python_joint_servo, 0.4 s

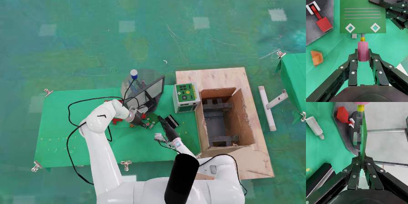R joints 51 -70 -103 68 -67 51 -45, 491 10 101, 82 43 -38, 40 5 91, 4. L joints -112 69 141 -51 22 46 -49, 424 110 124, 0 -38 -93, -60 -74 30, 22. Camera 53 59 1468, 38 0 -93, -2 -100 -1
right.servo_j([0.886, -1.219, -1.797, 1.193, -1.170, 0.882, -0.792])
right.gripper.move(0.004)
left.servo_j([-1.952, 1.205, 2.461, -0.889, 0.392, 0.811, -0.859])
left.gripper.move(0.022)

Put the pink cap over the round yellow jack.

right.servo_j([0.886, -1.219, -1.797, 1.192, -1.170, 0.883, -0.792])
right.gripper.move(0.000)
left.servo_j([-1.926, 1.241, 2.448, -0.816, 0.384, 0.844, -0.854])
left.gripper.move(0.000)
